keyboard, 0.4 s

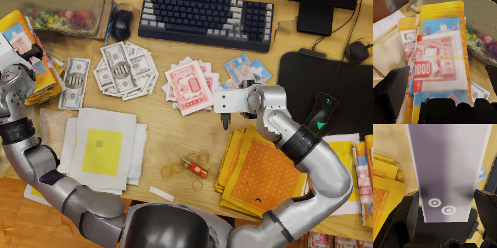R 136 792 226, -12 95 28, -6 -28 96, 54. L -401 776 330, -34 66 67, 87 -6 49, 81. Camera 944, 0 98 20, 100 0 0

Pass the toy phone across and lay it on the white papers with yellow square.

R> s1 x13 L> d29 r10 w21 i4 e8 j3
